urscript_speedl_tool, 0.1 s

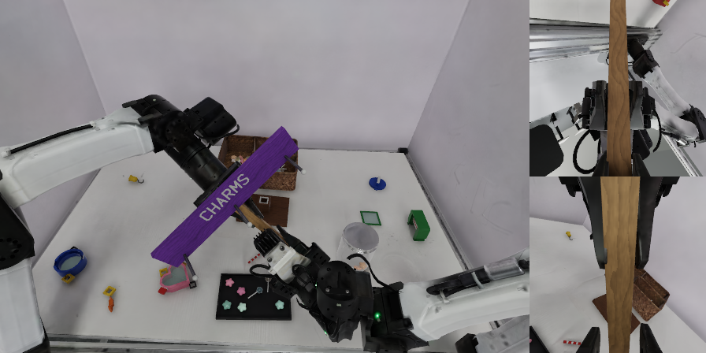R 29 460 339, -51 8 86, 71 -53 47, 28. L -13 406 345, 71 53 -47, 71 -53 47, 16. Camera 691, 1 67 75, 100 -2 0

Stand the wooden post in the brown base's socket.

speedl(in_tool([-0.001, 0.000, 0.022, 0.00, 0.00, 0.00]), a=5) # right
rq_move(181) # right
speedl(in_tool([0.000, 0.000, 0.000, 0.00, 0.00, 0.00]), a=5) # left
rq_move(255) # left
